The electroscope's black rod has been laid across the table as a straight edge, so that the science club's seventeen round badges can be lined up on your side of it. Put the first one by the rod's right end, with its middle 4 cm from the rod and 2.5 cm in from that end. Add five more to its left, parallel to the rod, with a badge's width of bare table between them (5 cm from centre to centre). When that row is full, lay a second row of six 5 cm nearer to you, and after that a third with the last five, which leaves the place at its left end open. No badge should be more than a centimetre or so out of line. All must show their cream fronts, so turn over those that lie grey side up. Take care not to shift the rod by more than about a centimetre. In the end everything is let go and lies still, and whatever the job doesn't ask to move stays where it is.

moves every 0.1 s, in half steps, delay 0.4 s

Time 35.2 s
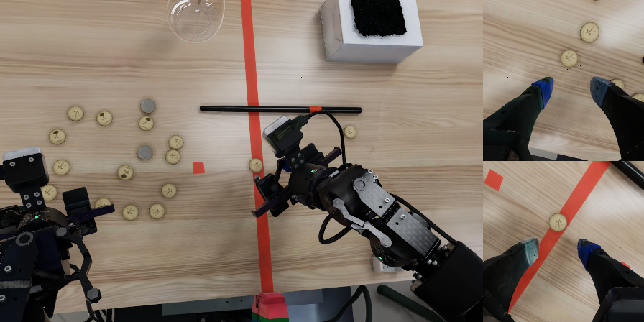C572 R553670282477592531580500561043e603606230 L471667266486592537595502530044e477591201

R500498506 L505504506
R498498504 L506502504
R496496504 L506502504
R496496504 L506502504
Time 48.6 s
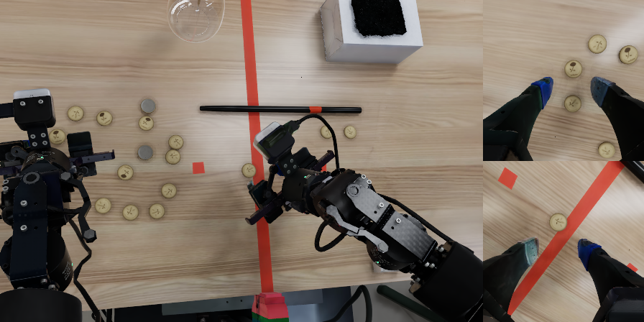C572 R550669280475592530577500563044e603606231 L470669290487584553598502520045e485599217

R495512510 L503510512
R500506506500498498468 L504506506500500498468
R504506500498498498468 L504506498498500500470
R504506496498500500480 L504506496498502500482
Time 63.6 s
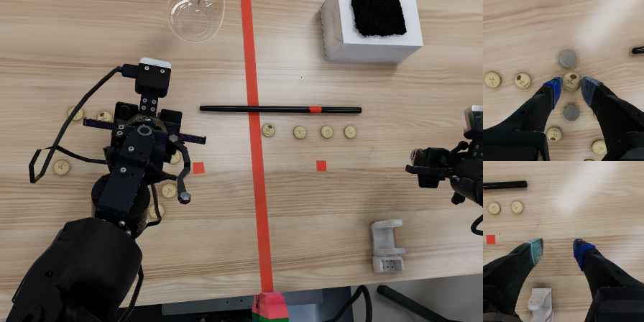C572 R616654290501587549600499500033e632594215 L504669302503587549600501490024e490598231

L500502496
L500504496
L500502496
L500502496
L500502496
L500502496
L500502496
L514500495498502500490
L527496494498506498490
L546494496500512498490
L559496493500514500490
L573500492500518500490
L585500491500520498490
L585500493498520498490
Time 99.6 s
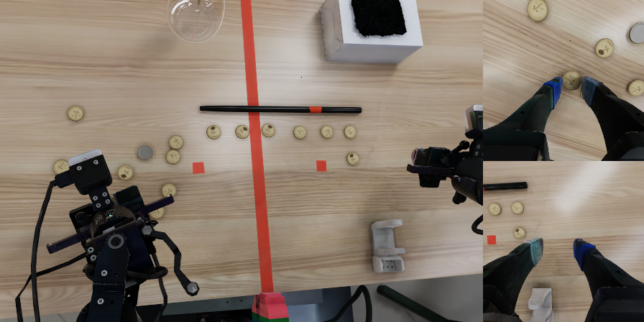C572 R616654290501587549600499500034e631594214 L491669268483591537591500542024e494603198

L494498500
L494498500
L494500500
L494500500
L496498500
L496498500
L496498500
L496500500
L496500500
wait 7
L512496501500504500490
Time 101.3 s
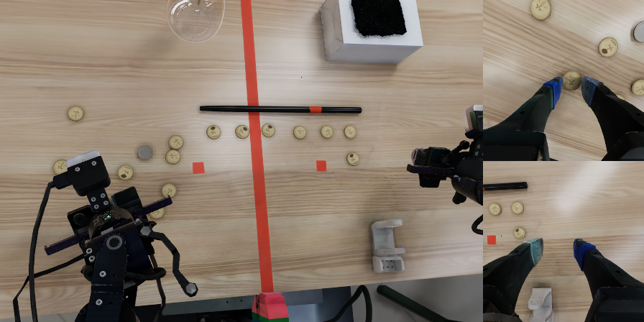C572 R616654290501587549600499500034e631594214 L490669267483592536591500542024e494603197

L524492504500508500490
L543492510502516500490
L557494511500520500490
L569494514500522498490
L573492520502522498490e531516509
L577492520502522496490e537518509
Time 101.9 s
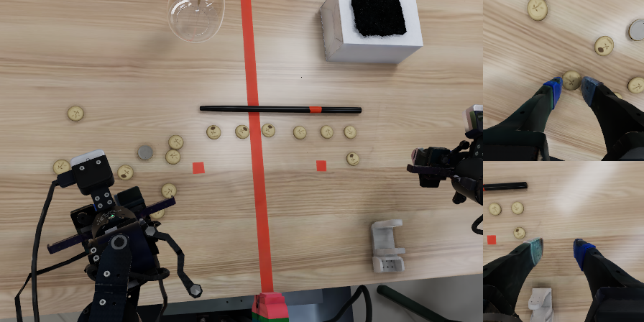C572 R616654290501587549600499500034e631594214 L492668267483591537592501539024e494603198

L585494519502522494490
L583494521502524496490
L583496519502524496490
L579496520502524496490
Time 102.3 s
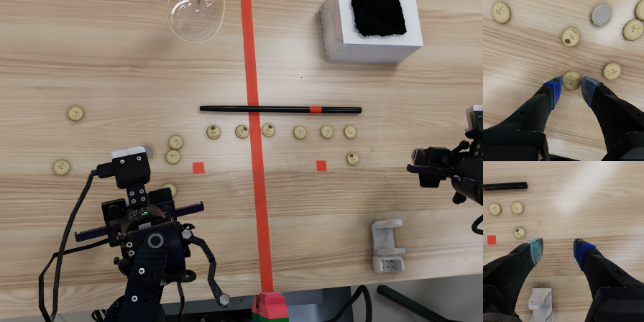C572 R616654290501587549600499500034e631594214 L502668269487592538597503525024e496604199

L579498518500524498490
L577498518500524498490e534512523
L579498520502524496490e536512523
L581500519502522496490
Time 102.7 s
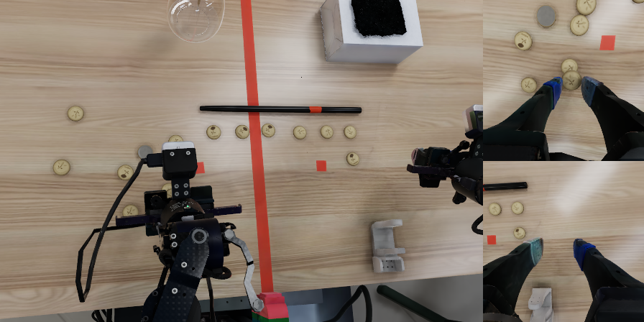C572 R616654290501587549600499500034e631594214 L516667271494592540599502511024e501607202

L583500517500524498490
L577502520500522498490
L570506524502520496490
L558510523502516496490
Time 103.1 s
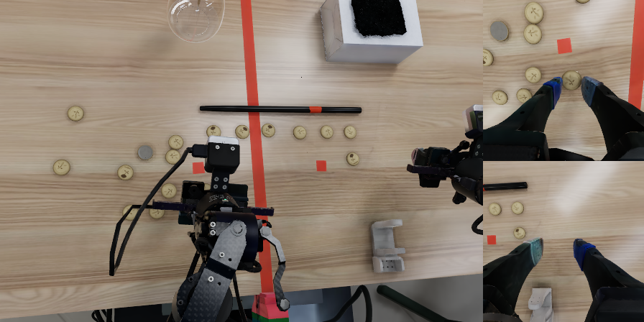C572 R616654290501587549600499500034e631594214 L529667274500592540600502495024e506608206

L552512522502514498490
L538514521502510498490e509498535
L533514519502508498490e503498534
L515510517
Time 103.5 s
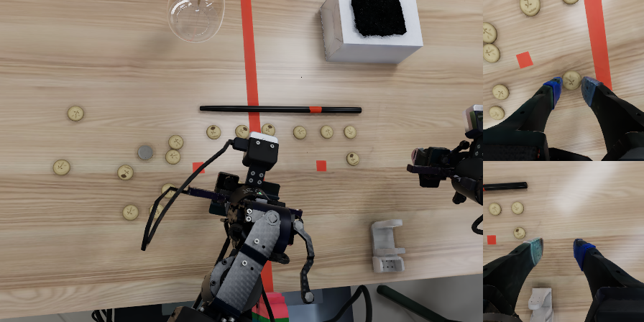C572 R616654290501587549600499500034e631594214 L541669276506592539598501482024e511609211

L507506515
R488502497498496500500 L511502509
R476504494498494500500 L512500505
R454506492498488500505 L510500501
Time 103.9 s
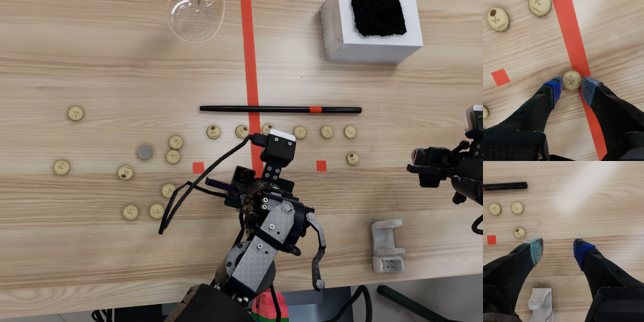C572 R616654290501587549600499500034e631594214 L547673279508592539597501476024e513609217

R443508489498482500505 L508500499e489498511
R429508488498480502500 L508500499500502498514e487496513
R429508490498480500500 L502498504502502500510
R425508490500478502500 L496490506502500500507
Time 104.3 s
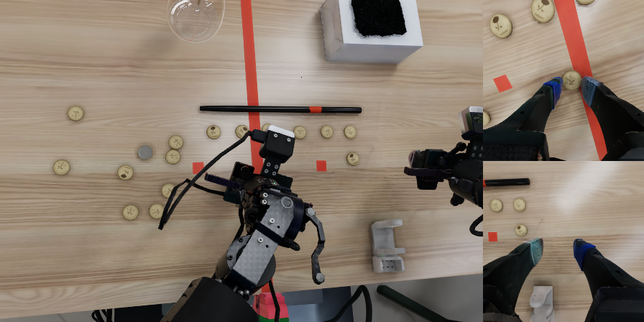C572 R614654289500588548600498503034e631594214 L547674281508592539597502476024e513609218

R425508490500478502500 L498480504
R427508488498478500500 L490476501502498500500
R425506488498478502500 L480476498
R425506490498478502505 L460482497502494500500
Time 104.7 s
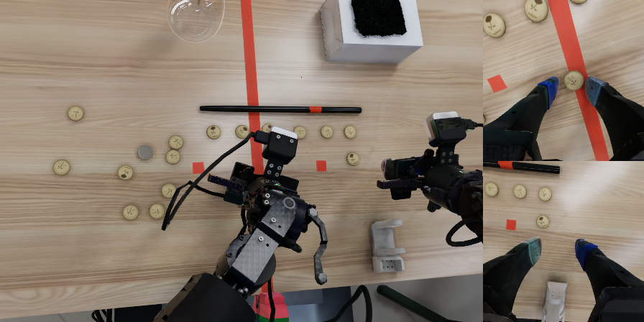C572 R602657286495589545599498516038e629596215 L548673280509592539597501476033e512609220

R425508488498478500505 L444488494504490500500
R425508488498478500505 L431494490504486500500
R429510488498478500500 L429498488502488500500
R429508488498478500500e461520511 L427498490502488500505
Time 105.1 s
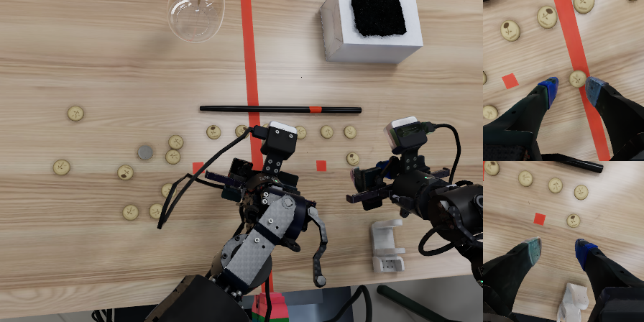C572 R589659283489590542595498530039e625599217 L546669281509591541597501477033e509609219

R429508488498480500500e459520509 L426496492504488500505
R427510486496480502500 L427496490504488500505
R429510486496478500500 L427498490504488502500
R433512491498480500500 L427498490504486502500
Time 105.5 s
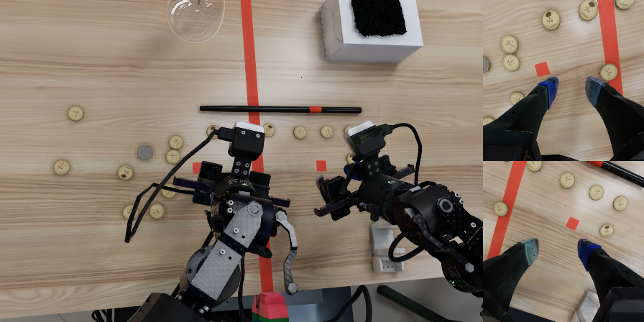C572 R575660280483590539590498544044e620602220 L534667280505590543599501485034e502607214

R434514495500482500500 L429498490504488500500
R446518498500486500500 L431498490504488500500
R454518500498488500500 L429498490504488500500
R467516505500490500500 L429496490504488500505
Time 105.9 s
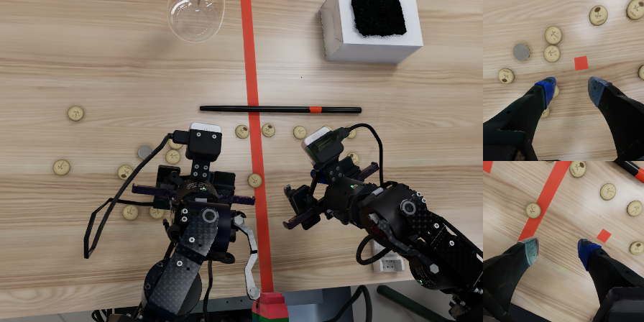C572 R562663277478591534583500556044e613605223 L520666279501589546600502495039e495605209

R473514510502494500500 L427496490502488500505
R483512509 L429498490502488500505
R485510507 L428498492504486500500
R491504507 L427500490504486502500
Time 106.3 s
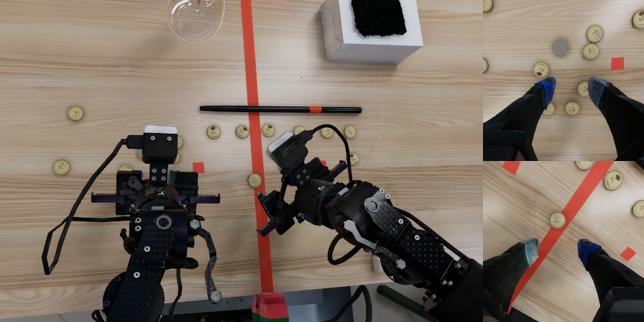C572 R553666276475592530577500563044e607607226 L506665278497587549600502504040e491603205

R494498505 L429500488504488502500
R494496504 L455502490502492500500
R494496504 L460506495500494500500
R494498504 L464508499502494498500
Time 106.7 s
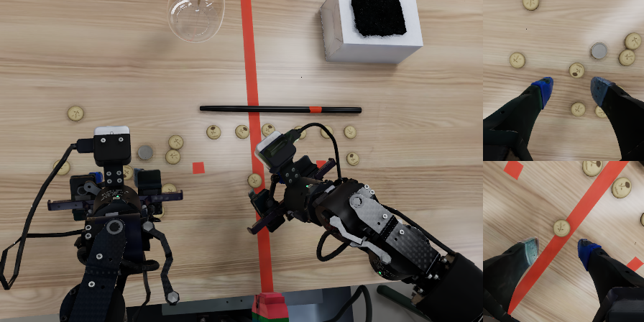C572 R551669277475592530577500564044e604607227 L493664278493586551599501513045e487600202

R494498504 L462504501502492500500
R494496504 L470504504
R494496504 L476506504502496500500
R494496504 L475504508
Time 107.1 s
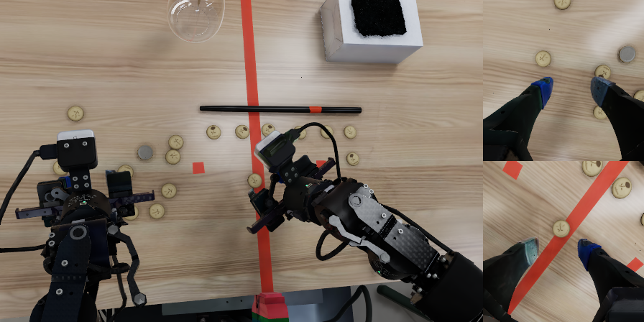C572 R551669277475592530577500564044e604607227 L483665276490585552598501518045e485598200

R494496504 L485502507
R494496504 L489504509
R494498504 L489506509504498500500
R496498502 L491508509
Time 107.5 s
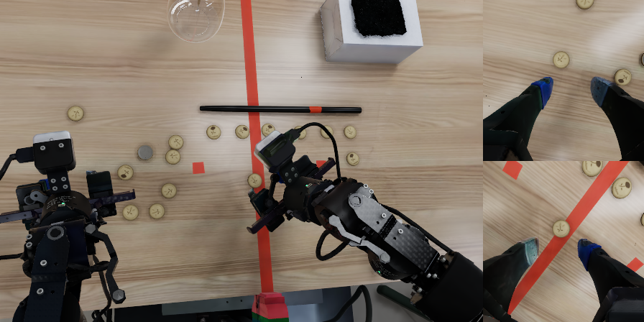C572 R551669277475592530577500564044e604607227 L477666276487585551598501522045e484598201

L499510510
L503510512
L507506511
L509504507
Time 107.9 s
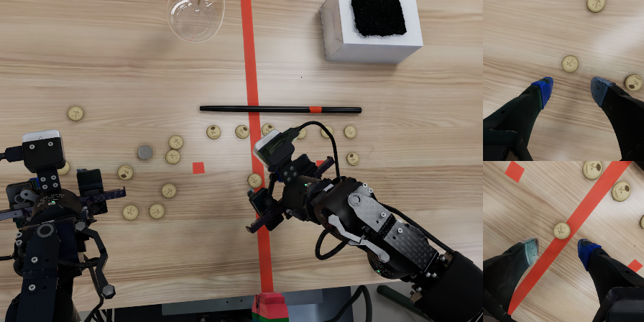C572 R550669277475592530576500565044e603607228 L474667277486584552597502523045e484598202

L510502505
L508502503
L508502503
L508502503
